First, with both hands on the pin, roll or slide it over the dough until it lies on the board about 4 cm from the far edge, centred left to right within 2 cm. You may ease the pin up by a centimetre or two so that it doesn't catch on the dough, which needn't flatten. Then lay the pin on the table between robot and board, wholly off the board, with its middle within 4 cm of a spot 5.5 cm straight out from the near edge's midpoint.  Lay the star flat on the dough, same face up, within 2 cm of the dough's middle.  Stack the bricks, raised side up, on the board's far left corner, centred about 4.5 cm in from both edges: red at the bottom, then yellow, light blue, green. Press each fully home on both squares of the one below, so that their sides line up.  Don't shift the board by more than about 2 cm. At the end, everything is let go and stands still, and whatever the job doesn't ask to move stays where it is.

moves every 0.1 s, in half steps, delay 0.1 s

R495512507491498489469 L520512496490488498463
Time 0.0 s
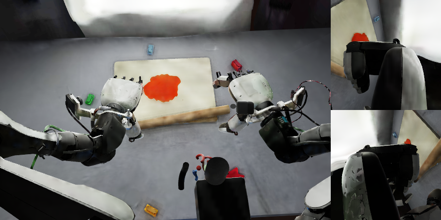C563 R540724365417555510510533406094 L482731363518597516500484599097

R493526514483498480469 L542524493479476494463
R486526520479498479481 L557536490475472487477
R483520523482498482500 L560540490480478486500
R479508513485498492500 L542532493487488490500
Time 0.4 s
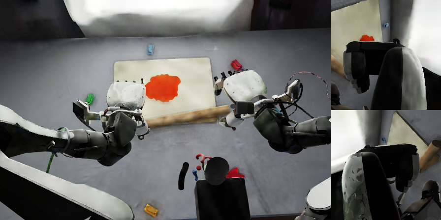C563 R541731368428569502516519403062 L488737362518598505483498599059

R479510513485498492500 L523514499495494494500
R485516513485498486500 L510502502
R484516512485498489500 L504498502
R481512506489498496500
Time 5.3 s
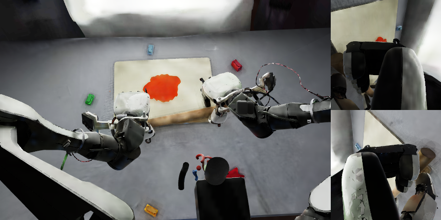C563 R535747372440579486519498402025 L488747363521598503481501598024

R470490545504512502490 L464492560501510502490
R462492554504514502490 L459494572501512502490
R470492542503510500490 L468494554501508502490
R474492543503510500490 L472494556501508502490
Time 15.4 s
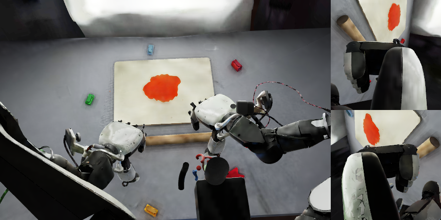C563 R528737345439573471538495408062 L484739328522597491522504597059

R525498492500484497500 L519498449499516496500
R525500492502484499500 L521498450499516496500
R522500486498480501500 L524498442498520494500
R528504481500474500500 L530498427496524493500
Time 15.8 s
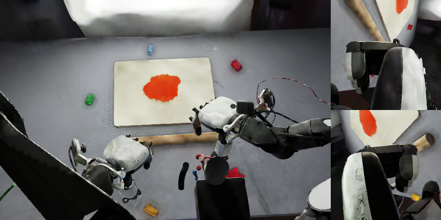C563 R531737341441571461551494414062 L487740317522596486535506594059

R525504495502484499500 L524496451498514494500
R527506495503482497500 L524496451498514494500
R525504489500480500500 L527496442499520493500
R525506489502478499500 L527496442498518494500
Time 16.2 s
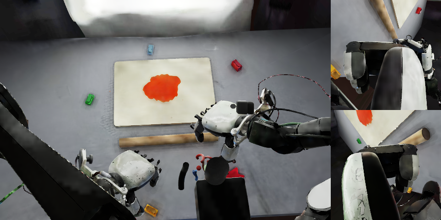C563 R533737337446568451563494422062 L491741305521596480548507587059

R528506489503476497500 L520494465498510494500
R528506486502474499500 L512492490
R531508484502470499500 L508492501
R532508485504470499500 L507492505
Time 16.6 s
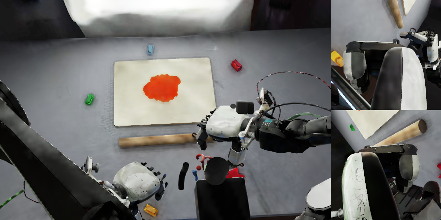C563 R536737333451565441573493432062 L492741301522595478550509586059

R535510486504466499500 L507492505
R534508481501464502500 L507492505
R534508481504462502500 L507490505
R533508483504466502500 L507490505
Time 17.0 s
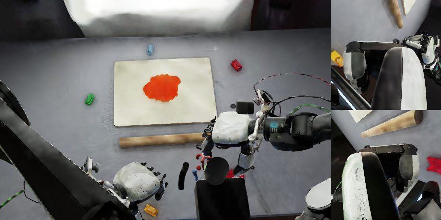C563 R541738328465562430587495452062 L492741301522595478550509586059

R525506483504472502500 L505492506
R515506493503484500500 L505492506
R512504492500488500500 L507492505
R511502491498486501500 L507490505
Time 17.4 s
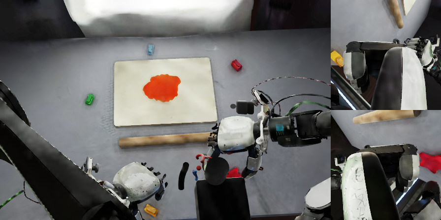C563 R544739326472563427592495461062 L492741301522595478550509586059

R511502488500484503500 L507490505
R511502488500484503500 L507492508
R510502487498484501500 L508492506
R509502489500486503500 L507492505
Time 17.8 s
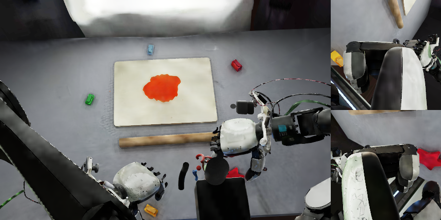C563 R546739324479561424595496470062 L492741301522595478550509586059

R505502496500492503500 L507490505
L507490505
L507492505
L505492506
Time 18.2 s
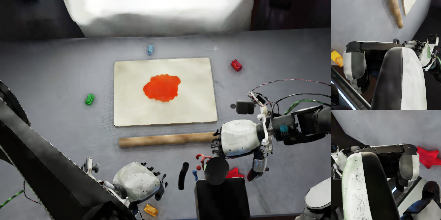C563 R547739323480561423596497472062 L492741301522595478550509586059

L507492508
L508490506
L507490505
L507492505
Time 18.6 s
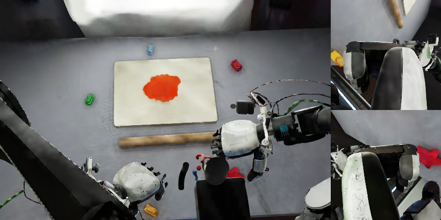C563 R547739323481561423596497473062 L492741301522595478550509586059

L505492506
L505492506
L505492506
L508490506
L508490506
R501518492500500500519 L507492505
R500532484500500500519 L507492505
R500534479497500500516 L507492505
R500530484497500500510 L508490506
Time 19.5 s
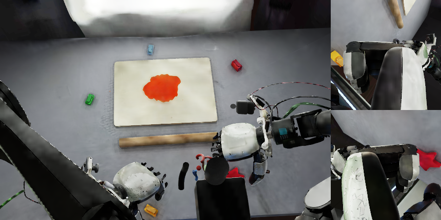C563 R547744322481562424596497474075 L492741301522595478550509586059

R501526492497502500507 L508490506
R499522496499502498505 L507492505
R499520496 L505492506
R497518497 L505492506
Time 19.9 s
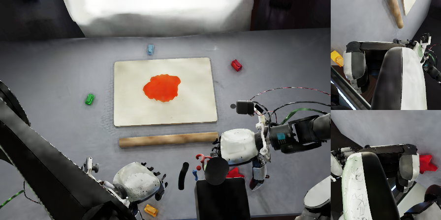C563 R547748321481562424596497473078 L492741301522595478550509586059

R500518500 L507490505
R500516500 L507490505
R500512500 L508490506
R499506498 L508492506
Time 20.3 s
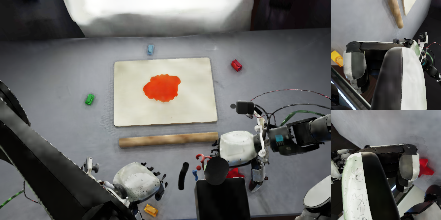C563 R547750321481562424596497473078 L492741301522595478550509586059

R499504498 L507492505
R499504498 L507492505
R499504498 L505492506
R499504498 L507492508
R499504498 L508490506
R500504500 L507490505
R500504500 L507492505
R499504498 L505492506
L508492506
L508490506
L507490505
L505492506
R500506500500500500491 L505492506
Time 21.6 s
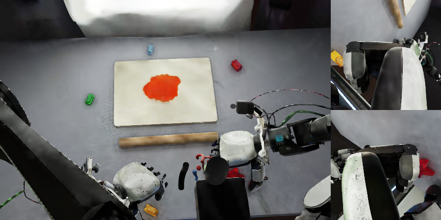C563 R547750321480561424596497473078 L492741301522595478550509586059

R502508499500500500491 L508492506
R502508499500500500481 L508490506
R503506500500500497481 L507490505
R503506500503498497481 L505492506
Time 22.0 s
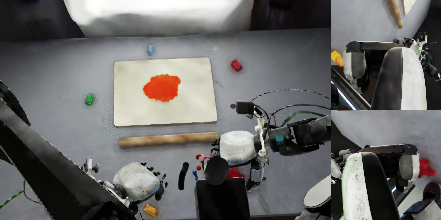C563 R547750320479559422596497471059 L492741301522595478550509586059

R498506501504496499481 L507492505
R496508501504496499481 L507492505
R494508502504498499481 L508490506
R494508502504498499481 L508490506
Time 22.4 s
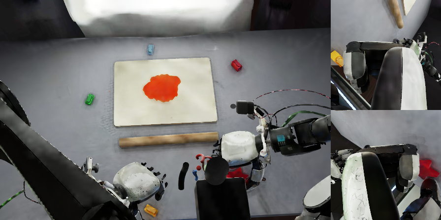C563 R548750320479559422596496472048 L492741301522595478550509586059

R494508502504498499491 L505492506
R496508501504496499491 L505492506
R494508502504496499491 L507492505
R494508502 L508490506
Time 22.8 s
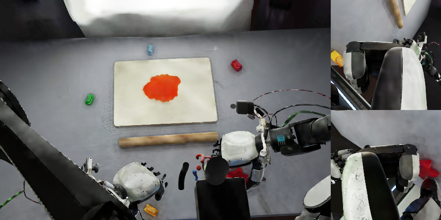C563 R548750320480559422596496472048 L492741301522595478550509586059

R494508502 L508490506
R494508502 L505492506
R494482502 L507492505
R494458502 L507492505
R486434523510512502490 L508490506
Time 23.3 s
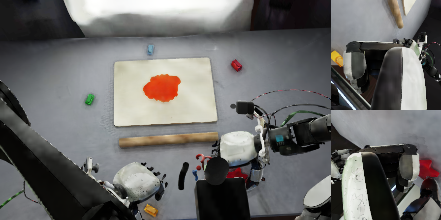C563 R547749319482560422596495474047 L492741301522595478550509586059

R477418546515528505490 L508490506
R468438564514532507490 L505492506
R465464570511528506490 L505492506
R459482572511524506490 L507492505
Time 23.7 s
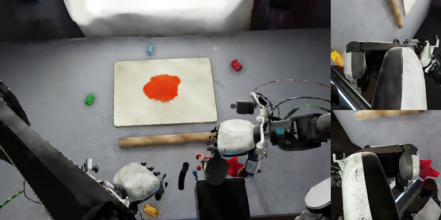C563 R542739328468566432591500458047 L492741301522595478550509586059

R468488546505514506490 L508490506
R464490544504514507490 L508490506
R459492556504516507490 L507492505
R452490567504520507490 L507492505
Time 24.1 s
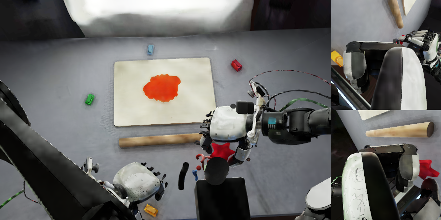C563 R536739338460567438586504449047 L492741301522595478550509586059

R464490547504512507490 L507492505
R461490544501512507490 L507492508
R458492555502516506490 L508490506
R451490569501518507490 L507490505
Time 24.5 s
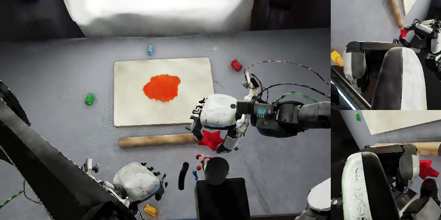C563 R530739347454568444581506441047 L492741301522595478550509586059

R461488544499512508490 L505490506
R461490547501510507490 L505492506
R459492556501514504490 L508492506
R449492570501516504490 L508492506
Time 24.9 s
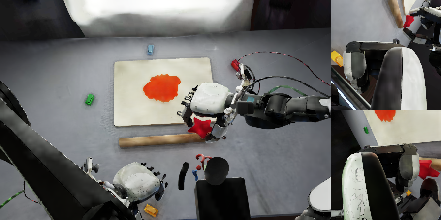C563 R523739357448568448575508435047 L492741301522595477550509586059

R460488545498512507490 L508490506
R460488545498510507490 L507490505
R459490556498512504490 L507492505
R451490571498514504490 L505492506
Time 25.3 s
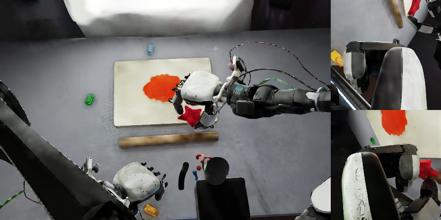C563 R517739366444566451570507429047 L492741301522595477550509586059

R462486548498510504490 L505492506
R460488545498510504490 L505492506
R456490556495512504490 L508490506
R448488568494516505490 L508490506
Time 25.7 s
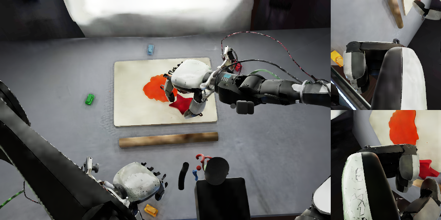C563 R510739375440565453565505424047 L492741301522595477550509586059

R462486548498510504490 L507492505
R460488545495510507490 L507492505
R458494555494512502490 L507492505
R455496565496514501490 L508492506
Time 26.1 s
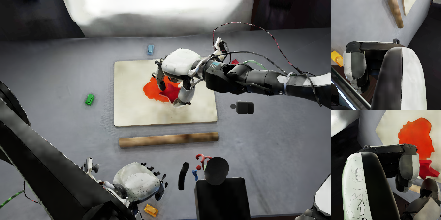C563 R504740385438565456560503420047 L492741301522595477550509586059

R463490543494510505490 L507490508
R468502527493508504490 L507490505
R481516527494508500490 L505492506
R482518526494510500490 L507492505
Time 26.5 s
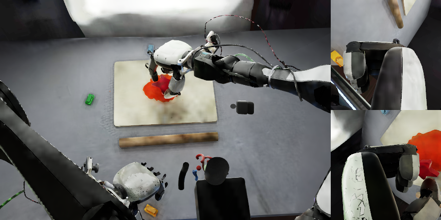C563 R499741391435562456555499416047 L492741301522595477550509586059

R487514522496508498490 L507492505
R489506512496506501490 L508490506
R494504508 L505490506
R499508508 L507492508
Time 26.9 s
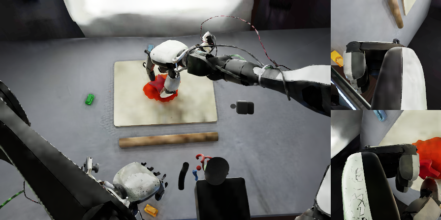C563 R496744392434561456552496415047 L492741301522595477550509586059

R505512509 L508492506
R508514509 L507492505
R508514509 L507490505
R506512510 L507490505
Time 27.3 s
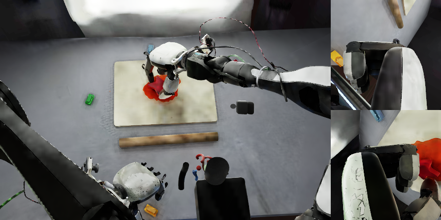C563 R496746392434561456552495415047 L492741301522595477550509586059

R505506512 L508492506
R505502509 L505492506
R507500508 L505492506
R507500508 L505492506
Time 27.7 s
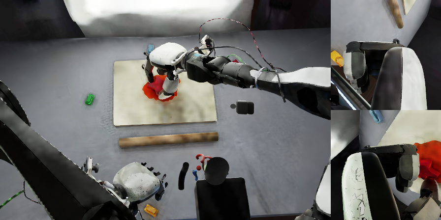C563 R496747393433560456552496415047 L492741301522595478550509586059

R507500508 L508490506
R507500508 L508490506
R508500506 L507492505
R507500508 L507492505
R505500506 L507492505
R507500505 L508490506
R507500505 L508490506
R507500505 L505492506
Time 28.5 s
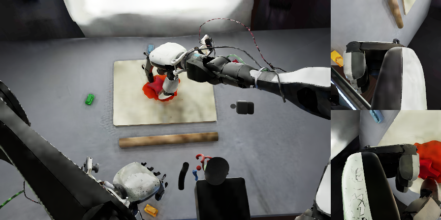C563 R496747393433561457552496415047 L492741301522595478550509586059

R507500505 L505492506
R507500505500502500529 L505492506
R507500505500500500529 L508490506
R503500503500500500522 L508492506
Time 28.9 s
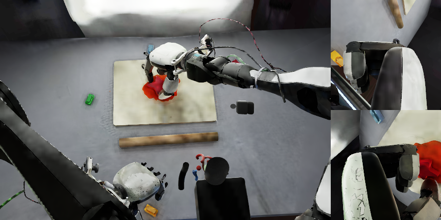C563 R496747393433560456552496415057 L492741301522595478550509586059

R502498506502500499514 L507492505
R502496506500502500509 L507490505
R501496504501502502506 L507490505
R501496504501502502505 L507492505
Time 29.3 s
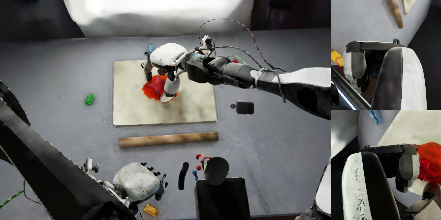C563 R496747393434562457552496415065 L492741301522595478550509586059

R500496503500500500505 L507492508
R501496504 L507492508
R500496503 L505492506
R500496503 L507490505
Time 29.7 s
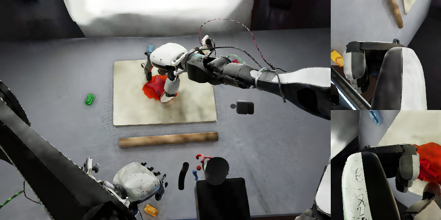C563 R496748393434561457552496415066 L492741301522595478550509586059

R501472504501502507500 L507490505
R501448504503504513500 L507492505
R526442515507516520500 L507492505
R549444526507530526500 L507492505
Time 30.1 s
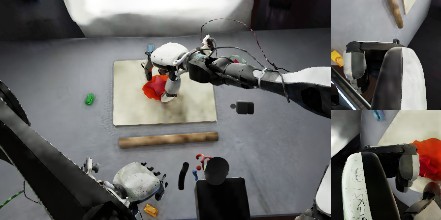C563 R497742392430559459551502414066 L492741301522595478550509586059

R574466534505538522500 L507490508
R586488532502542514500 L507492508
R583498529501542510500 L507492505
R577498526499544508500 L507492505
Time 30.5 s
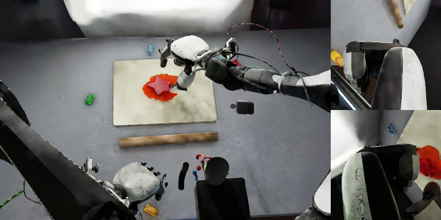C563 R509738398416551481528509404066 L492741301522595477550509586059

R572498525500544506500 L507490505
R569498522498544504500 L507490505
R565498520498542501500 L508492506
R562498520497542500500 L507492508
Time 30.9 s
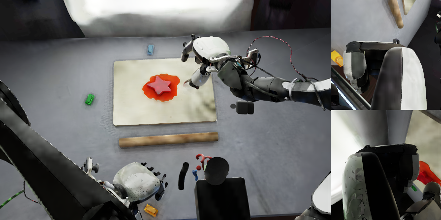C563 R522739402414551505500509400066 L492741301522595477550509586059

R559496523496542498500 L505492506
R556494523496542498500 L507490505
R552492521496542498500 L507490505
R550492521496540495500 L507492505
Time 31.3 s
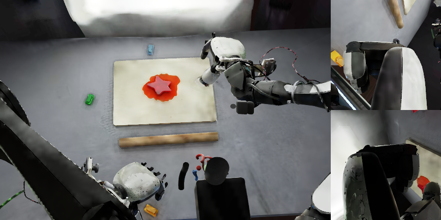C563 R534741405420555526474507404066 L492741301522595477550509586059

R545490522495540494500 L507492508
R542490522493540495500 L505492506
R535490520492538497500 L507490505
R537490521492538497500 L507490505
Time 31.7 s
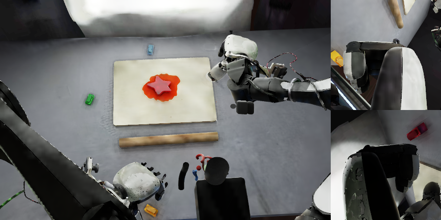C563 R545741409435563543448504415066 L492741301522595477550509586059

R535490522490540495500 L508492506
R531492521490538495500 L507492508
R512490516496524498500 L507492505
R509492513497520500500 L507492505
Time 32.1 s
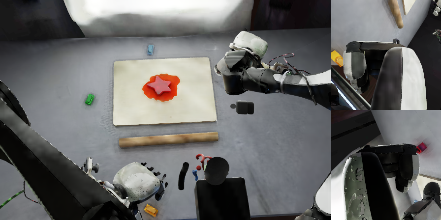C563 R552741411447568551433503426066 L492741301522595477550509586059

R512494511494522500500 L507492505
R516494513493524498500 L508490506
R508492512497516500500 L508490506
R501492510498514501500 L505492506
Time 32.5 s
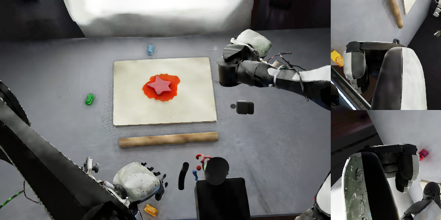C563 R555741413455571554424501435066 L492741301522595477550509586059

R504494507497514500500 L505492506
R508492509496518498500 L507492505
R509492511496518498500 L508490506
R506492510497516500500 L508490506
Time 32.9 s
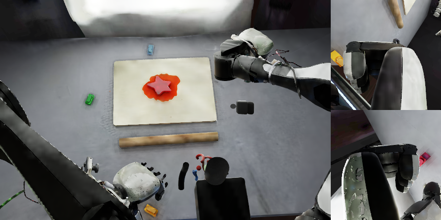C563 R558741413463574555418501443066 L492741301522595477550509586059

R500494506500508503500 L505492506
R495494504 L505492506
R495494504 L507492505
R498494504 L508490506
